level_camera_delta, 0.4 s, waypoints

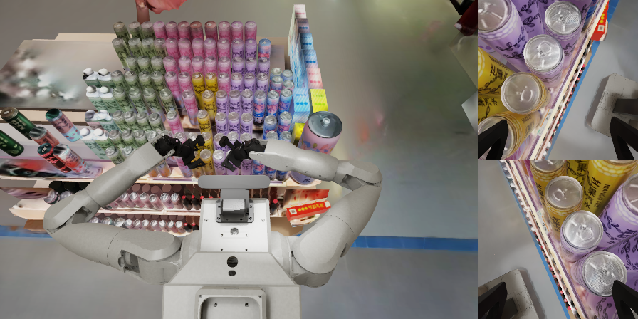R -68 1025 607, -56 78 26, 45 3 89, 89. L -203 1021 611, 52 82 22, 39 -1 -92, 89. Camera 1324, -1 86 50, 100 2 0

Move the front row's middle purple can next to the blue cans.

R553492544493507480499 L487487510498502504500
